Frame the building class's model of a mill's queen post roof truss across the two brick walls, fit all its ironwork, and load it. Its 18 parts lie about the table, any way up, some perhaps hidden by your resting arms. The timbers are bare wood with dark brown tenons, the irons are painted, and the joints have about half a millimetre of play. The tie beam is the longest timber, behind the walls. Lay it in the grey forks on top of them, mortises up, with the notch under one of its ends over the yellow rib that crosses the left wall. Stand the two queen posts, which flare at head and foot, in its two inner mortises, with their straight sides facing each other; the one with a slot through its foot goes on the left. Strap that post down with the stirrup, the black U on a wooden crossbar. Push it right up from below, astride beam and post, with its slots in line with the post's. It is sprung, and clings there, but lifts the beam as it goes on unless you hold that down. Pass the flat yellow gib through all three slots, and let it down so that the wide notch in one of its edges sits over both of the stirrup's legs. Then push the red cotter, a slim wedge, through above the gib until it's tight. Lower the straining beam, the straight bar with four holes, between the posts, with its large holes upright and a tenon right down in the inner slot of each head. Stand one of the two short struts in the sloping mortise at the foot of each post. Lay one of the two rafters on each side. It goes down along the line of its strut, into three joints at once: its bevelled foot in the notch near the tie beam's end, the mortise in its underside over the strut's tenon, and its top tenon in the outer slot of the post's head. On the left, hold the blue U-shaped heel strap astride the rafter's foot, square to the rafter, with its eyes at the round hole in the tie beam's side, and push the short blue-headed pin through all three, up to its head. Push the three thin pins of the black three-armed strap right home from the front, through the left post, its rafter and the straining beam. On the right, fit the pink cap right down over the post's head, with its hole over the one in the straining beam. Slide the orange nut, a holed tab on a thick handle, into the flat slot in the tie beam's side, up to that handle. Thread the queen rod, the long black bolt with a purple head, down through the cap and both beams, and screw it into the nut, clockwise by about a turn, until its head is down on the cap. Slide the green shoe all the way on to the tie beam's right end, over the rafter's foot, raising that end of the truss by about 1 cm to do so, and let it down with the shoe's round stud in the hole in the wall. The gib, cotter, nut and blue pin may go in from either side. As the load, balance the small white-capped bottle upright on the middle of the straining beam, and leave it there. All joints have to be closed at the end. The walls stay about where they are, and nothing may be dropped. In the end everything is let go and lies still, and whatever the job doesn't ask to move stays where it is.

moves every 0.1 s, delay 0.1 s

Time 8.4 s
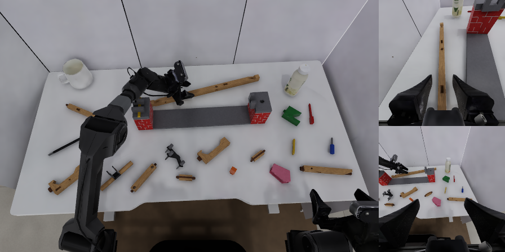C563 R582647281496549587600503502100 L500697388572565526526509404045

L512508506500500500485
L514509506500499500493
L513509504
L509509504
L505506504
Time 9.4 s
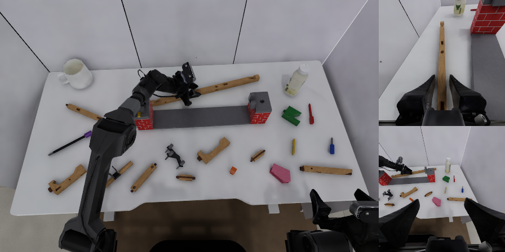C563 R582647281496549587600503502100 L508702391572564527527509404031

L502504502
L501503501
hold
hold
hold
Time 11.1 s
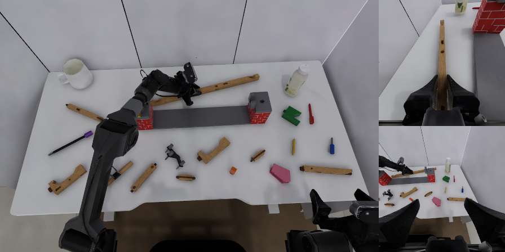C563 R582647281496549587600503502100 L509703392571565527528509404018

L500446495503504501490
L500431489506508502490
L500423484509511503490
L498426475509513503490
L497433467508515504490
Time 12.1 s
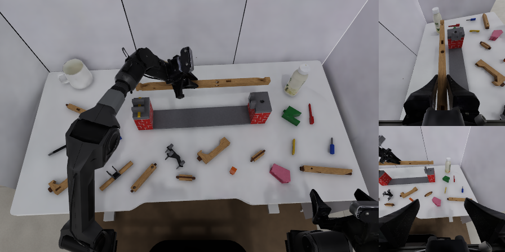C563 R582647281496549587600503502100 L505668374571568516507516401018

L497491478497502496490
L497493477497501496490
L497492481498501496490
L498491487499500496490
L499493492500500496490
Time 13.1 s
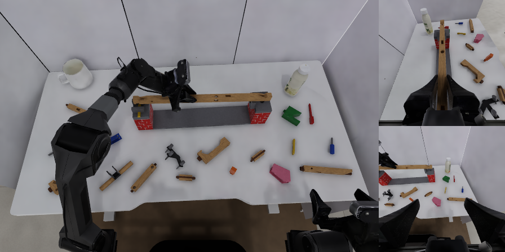C563 R582647281496549587600503502100 L504670362574567507504506400018

L498496501
L499495501
L499495501
L499495501
L499495501
L499495501
L499496501
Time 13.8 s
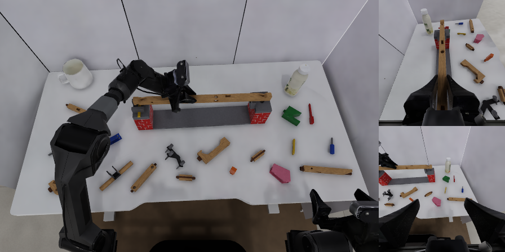C563 R582647281496549587600503502100 L503670362574567507504507400018

L499496502
L499496502
L500497501
L500497501
hold
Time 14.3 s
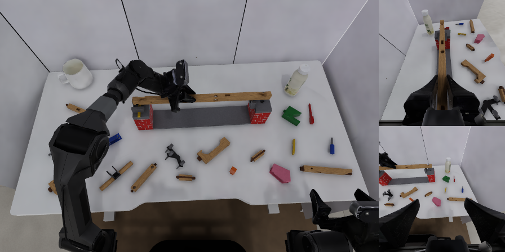C563 R582647281496549587600503502100 L503670362575566509504508400018

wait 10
L500502500498500500490
L500504500496500499490
L500506500495500499490
L500509498492500499490
L500509496493500500490
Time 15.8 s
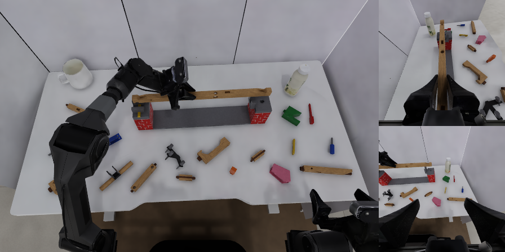C563 R582647281496549587600503502100 L503668364575565510505508400018

L501507496494500500490
L501506496496501500490
L501506496496501500490
L500507495497501500490
L500505496
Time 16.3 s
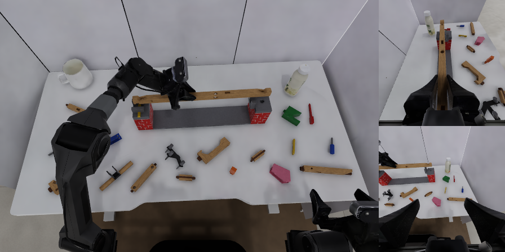C563 R582647281496549587600503502100 L503669363576565507506504400018

L500504498
L500503498
L500502498
hold
hold
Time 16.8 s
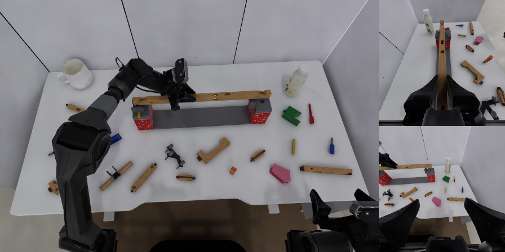C563 R582647281496549587600503502100 L503670363575565506505503400018

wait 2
L500500500
L500501501
L500502501
L500503501
L500505500
L500506500
L500506501
L500505503
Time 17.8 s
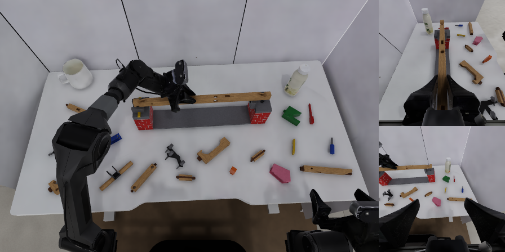C563 R582647281496549587600503502100 L503671362576565505505502400018

L500508503
L500510504
L499512504
L499515503
L500517502
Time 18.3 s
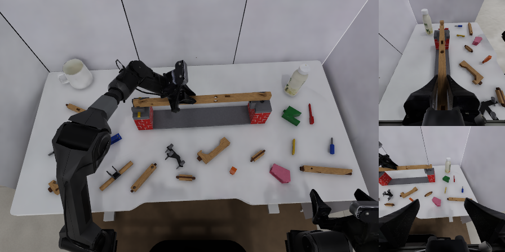C563 R582647281496549587600503502100 L503672362577564505505502400018

L500520503
L500500500500500500490
L500500500
L500503500
L500503501
L500503502
L500503502
L500503501
L500503502
L500502502
L499502501
L499503503
L498505504501500502490
L499505504
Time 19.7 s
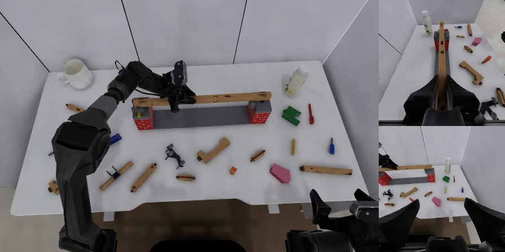C563 R582647281496549587600503502100 L503671362577563505505502400018

L499506503
L499506502
L499505502
L500507501
L500509501
L500511501
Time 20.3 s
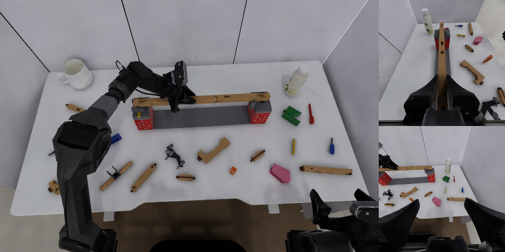C563 R582647281496549587600503502100 L503673362577564505505502400018

L500512501
L500512501
L499513502
L499514501
L498515500499500501490
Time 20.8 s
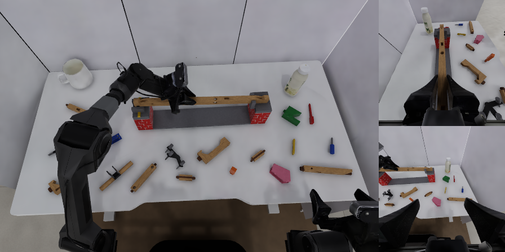C563 R582647281496549587600503502100 L503675362577564505504503400018

L498514499
L498511499499501501490
L498508499
L499507498
L499507499
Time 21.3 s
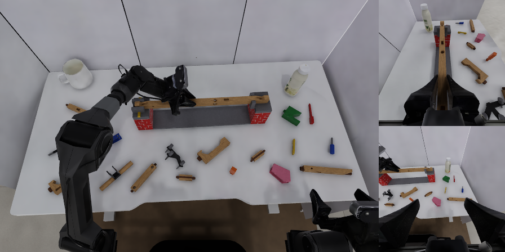C563 R582647281496549587600503502100 L503677362577564505505502400018

L499507499
L499507498
L500506499
L500506499
L499506499
L499506499
L500506499
L500506499
L500506499
L499506499
L499506499
L500502500500500500514
L500498501501500500514
L500499500500500500510
L500494501
L495487500
L489482499
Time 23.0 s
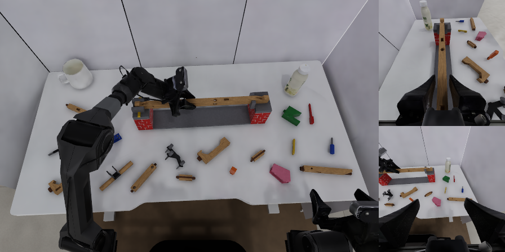C563 R582647281496549587600503502100 L503680363576565505505502400030

L484478498
L482474497
L472463492501499501500
L463454488501498502500
L456449482500495505519
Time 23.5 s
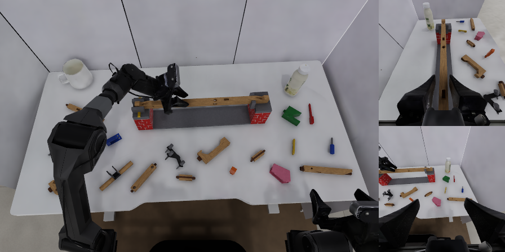C563 R582647281496549587600503502100 L495674363575565507506503400030

L454449477500492507519
L456461475499490509509
L458471476499490509500
L461479478499490509500
L461486480499491509500
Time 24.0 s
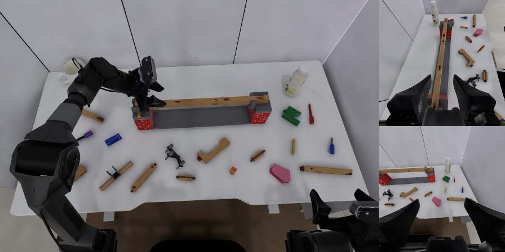C563 R582647281496549587600503502100 L477660356567573515517505402049

L459490481498491510500
L459492482498491510500
L458494481498490510500
L458496480498490510500
L459497481498491510500
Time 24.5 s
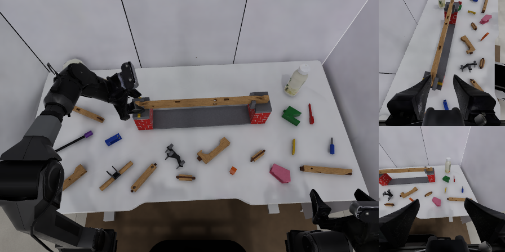C563 R582647281496549587600503502100 L460660350553582521528506404049

L459498481498491510500
L459499480498491510500
L460499479498491510500
L461499478497491510500
L461499477497490510500
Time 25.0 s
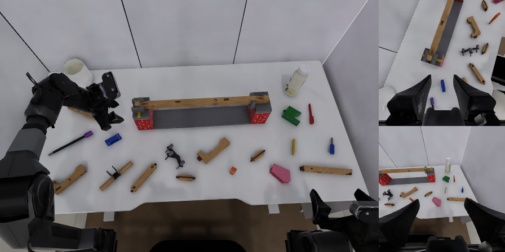C563 R582647281496549587600503502100 L443663343539589523537507407049

L461499477497490510500
L462500475497491510500
L462500474497491510500
L463500474496491510500
L464501473496490510500
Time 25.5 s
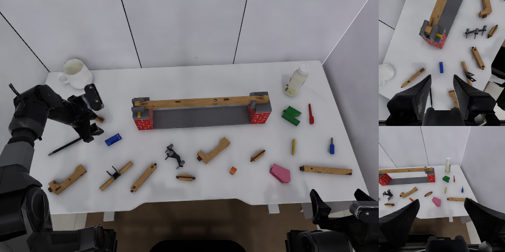C563 R582647281496549587600503502100 L427666334524595521546508412049

L465502471495490511500
L466502470495490510500
L467503470495490510500
L467504469495490510500
L468505469495490510500
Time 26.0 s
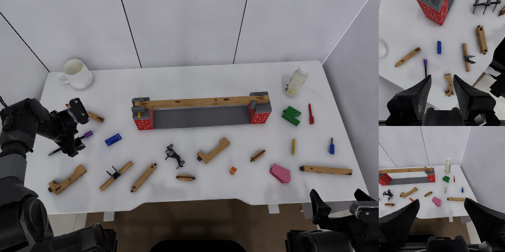C563 R582647281496549587600503502100 L413670323509599514554507416049

L470508469494490510500
L471511470493490511500
L472513472493490510500
L476520478493491509500
L480527483493492507500
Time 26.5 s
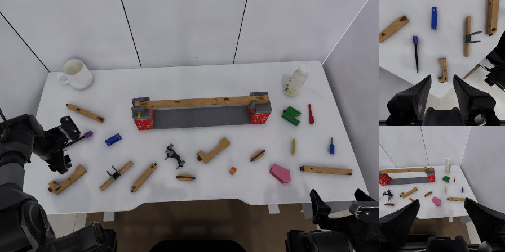C563 R582647281496549587600503502100 L402678310497600502563503422049

L484531487493493506500
L488520493496495504500
L491517495497496504500
L492516497498497503500
L493518496499497503500
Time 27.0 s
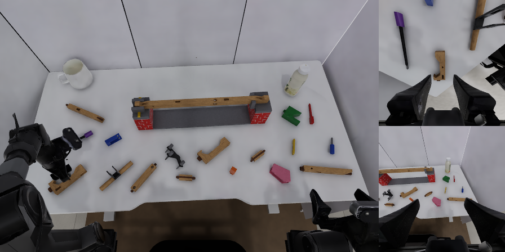C563 R582647281496549587600503502100 L398689305492599492567499425049

L493515497499498503500
L494511498500498502500
L494508499500498502500
L495506499501498502500
L496506499501498502500
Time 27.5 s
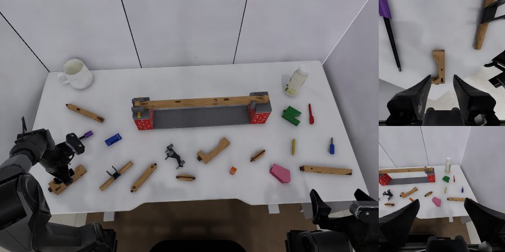C563 R582647281496549587600503502100 L397696303491599489567498426049

L496506499501498502500
L496506500501498502500
L495505500501498502500
L496502500
L496499500
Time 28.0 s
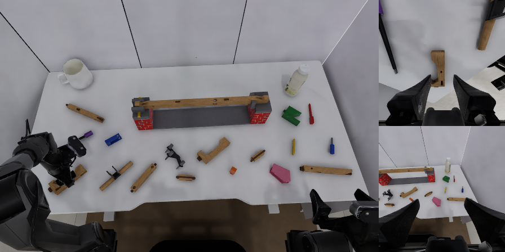C563 R582647281496549587600503502100 L396699303491599489567498426049

L496497501
L496497501
L497497501
L497497501
L497497501
L498498501
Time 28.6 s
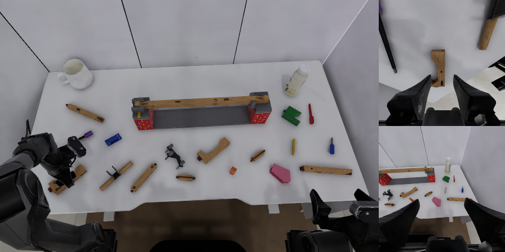C563 R582647281496549587600503502100 L396699302490599489568498427049

L498498501
L499498502
L499498502
L499498502
L500499502
L500499501
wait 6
L499508500500500500487
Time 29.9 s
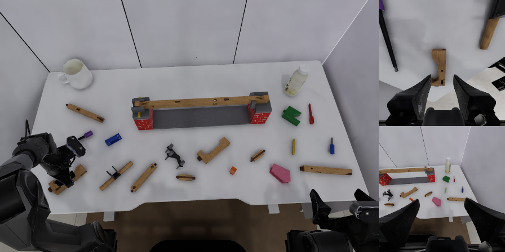C563 R582647281496549587600503502100 L395699303490599489569499427049

L498515500500500499487
L498517499500500499493
L499519495
L500518493
L501514493
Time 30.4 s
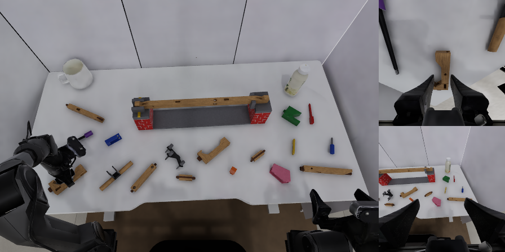C563 R582647281496549587600503502100 L394703304489599492568502427036

L501513493
L501513493
L501514493
L502511493
L502512493
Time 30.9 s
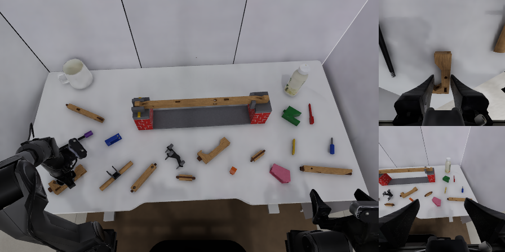C563 R582647281496549587600503502100 L394706304489599492568502427036

L502511493
L502509493
L502507493
L502506493
L502506493
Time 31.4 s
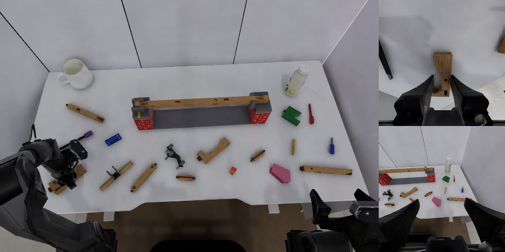C563 R582647281496549587600503502100 L393708304489599492568502427036

L502504494
L502502496
L501501498
hold
hold
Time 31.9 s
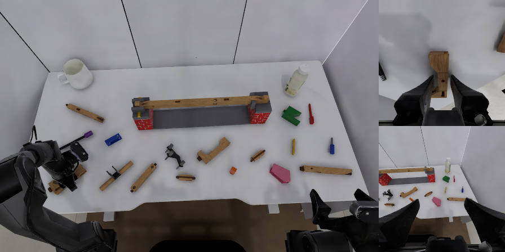C563 R582647281496549587600503502100 L394709302490599490568500427036

hold
L500500500500500500464
L500500500500500500464
L500500500500500500480
L500500500500500500481
L500500500500500500481
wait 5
L500493500
L500487501
L511476514506502498490
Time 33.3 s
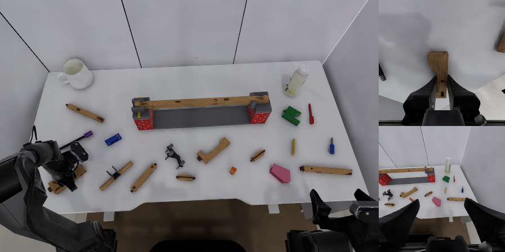C563 R582647281496549587600503502100 L394709302490599490568500427019

L521465528512503495490
L529468535515504493490
L533475537516505493490
L531481533514504493490
L531482533515504493490
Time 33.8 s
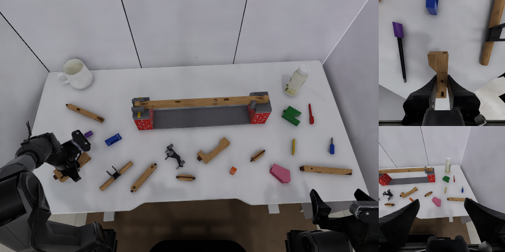C563 R582647281496549587600503502100 L402699311496600505566506426019

L532481534517504493490
L529482534517504494490
L530481534518504495490
L531480533518503494490
L530480530516503494490
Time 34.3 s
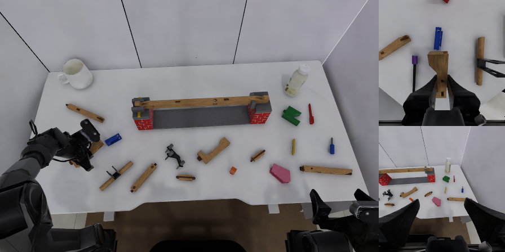C563 R582647281496549587600503502100 L414693323506597524564515425020

L530479530517502494490
L532477530518502494490
L529477528517502495490
L533472529519501494490
L536468531521500493490
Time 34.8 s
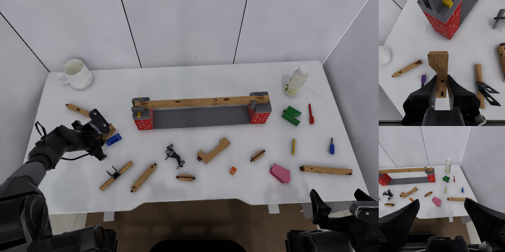C563 R582647281496549587600503502100 L426687334514589543563525427020

L539463532523497492490
L538460531524496491490
L535458527523492491490
L533458525522490491490
L530460522519486490490
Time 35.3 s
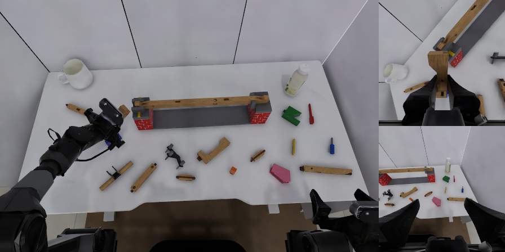C563 R582647281496549587600503502100 L441674345520571567570537439020

L527462519517484490490
L526468517513481489490
L525472516511479488490
L527476518509478488490
L530481520508478488490
